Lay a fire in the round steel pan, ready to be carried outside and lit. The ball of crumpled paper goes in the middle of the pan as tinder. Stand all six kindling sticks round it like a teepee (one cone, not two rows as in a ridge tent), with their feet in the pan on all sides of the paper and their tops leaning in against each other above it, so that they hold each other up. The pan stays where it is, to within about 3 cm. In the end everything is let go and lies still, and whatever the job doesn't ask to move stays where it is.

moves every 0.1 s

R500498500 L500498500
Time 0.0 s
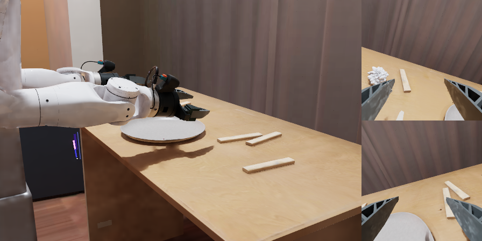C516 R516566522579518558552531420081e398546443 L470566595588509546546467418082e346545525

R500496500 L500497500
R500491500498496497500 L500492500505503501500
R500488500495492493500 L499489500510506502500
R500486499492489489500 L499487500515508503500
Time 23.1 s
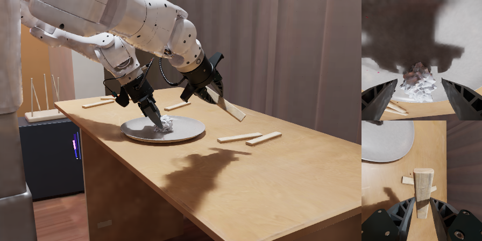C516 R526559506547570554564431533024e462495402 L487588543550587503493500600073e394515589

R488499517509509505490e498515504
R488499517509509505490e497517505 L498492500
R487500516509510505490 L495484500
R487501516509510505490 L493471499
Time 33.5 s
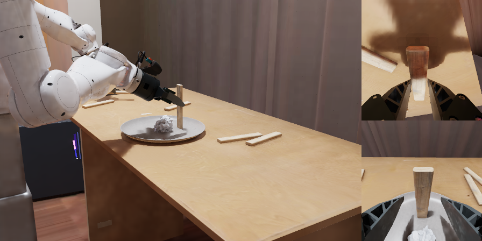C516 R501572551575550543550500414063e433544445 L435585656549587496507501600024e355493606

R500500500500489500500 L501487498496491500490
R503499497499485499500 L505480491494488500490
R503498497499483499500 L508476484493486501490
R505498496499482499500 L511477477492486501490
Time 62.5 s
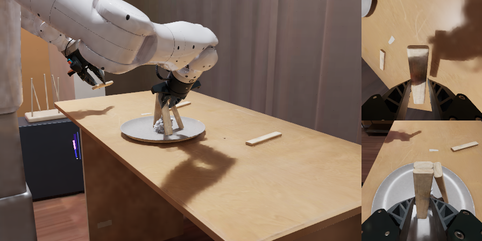C516 R490572538467573560587499549024e472512432 L430569610553581525415551515024e329476600

L512494471490489490490
L513495470490489489490
L513496470489489489490
L512497469488489490490
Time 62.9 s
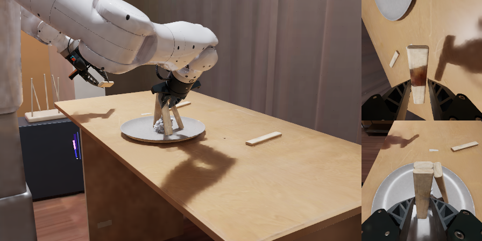C516 R490572538467573560587499549024e472512432 L435567600560576524423563495024e330477601

L512497470488489491490
L513497469488489491490
L513497470488489491490
L513498469488489491490
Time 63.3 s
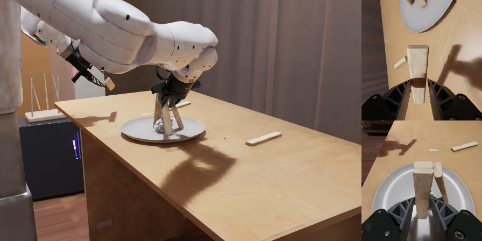C516 R490572538467573560587499549024e472512432 L441564588567571523437570467024e334482602

L513499470488489491490
L513499469487489492490
L514499469487489492490
L515499469487489492490
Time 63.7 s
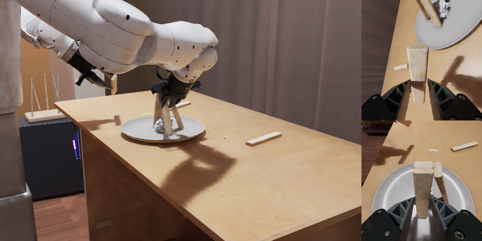C516 R490572538467573560587499549024e472512432 L447563577572566523454569445024e341490603

L514500469487489493490e515535496
L514500470487488493490e514538493
L513502469486487493490
L514502469486488494490
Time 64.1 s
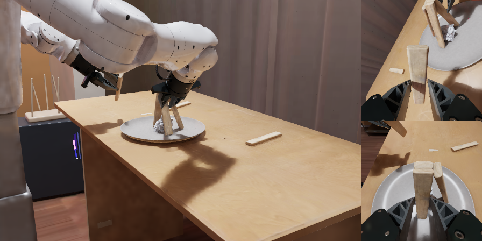C516 R490572538467573560587499549024e472512432 L452563568574563524471563428024e346502602

L515502471486488495490
L515502472486487495490
L515503472486487494490
L515504471486487495490e521536476
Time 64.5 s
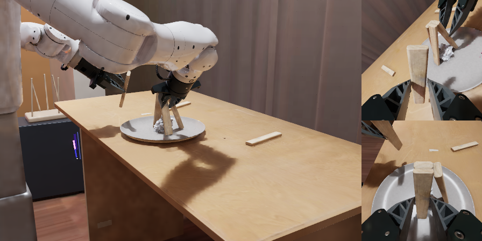C516 R490572538467573560587499549024e472512432 L458563556574562526493546412024e354521592

L515505472486486496490e523534473
L518504472487486495490
L518506473487486496490
L517508474487486497490
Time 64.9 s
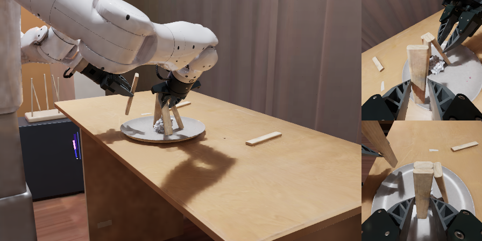C516 R490572538467573560587499549024e472512432 L465564546572562530514529405024e362534580

L518509476487485497490
L517510478488486497490
L511507485492492498490
L509507491494493499490e501513471
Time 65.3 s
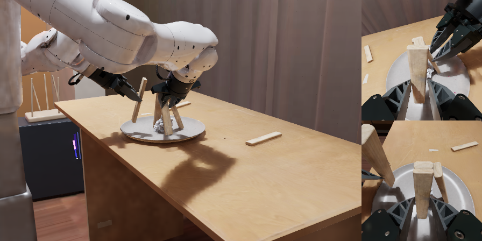C516 R490572538467573560587499549024e472512432 L471567539570564533530515406024e368541567

L510509494495492499490e499514468
L508511492494493500490
L507509494495494500490
L506506496496495499490e499507478
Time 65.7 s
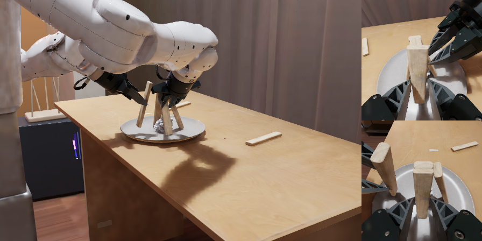C516 R490572538467573560587499549024e472512432 L475570537568565534539508408024e368545558

L505506498496495499490e496507476
L502509498495494500490
L503508500495493500490
L504507501495493499490
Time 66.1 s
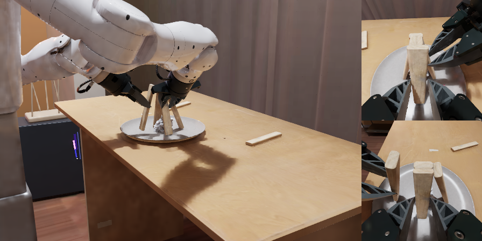C516 R490572538467573560587499549024e472512432 L477572536566566536547501412024e368547551

L503504500497495500490e496504480
L500503499e495503483
L498503497
L499502500
